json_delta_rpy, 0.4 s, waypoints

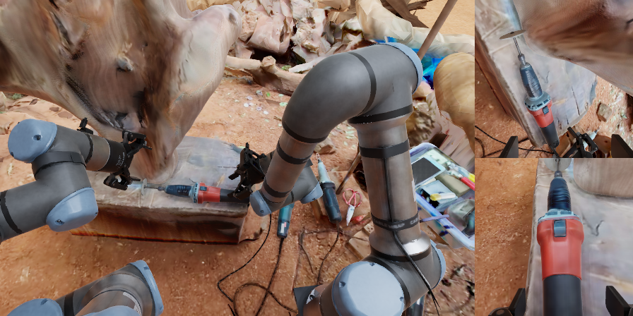R 460 -94 85, 12 67 -73, 99 -17 1, 78. L 398 161 311, 48 -40 -78, 68 -39 62, 88. Camera -113 1 886, 66 -13 -74, -13 -99 6

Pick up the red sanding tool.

{"right": {"position": {"x": 8.2, "y": 55.7, "z": -58.1}, "rotation": {"roll": -0.1, "pitch": 0.0, "yaw": 0.2}}, "left": {"position": {"x": -0.2, "y": -0.2, "z": -0.1}, "rotation": {"roll": 0.0, "pitch": 0.0, "yaw": 0.1}}}
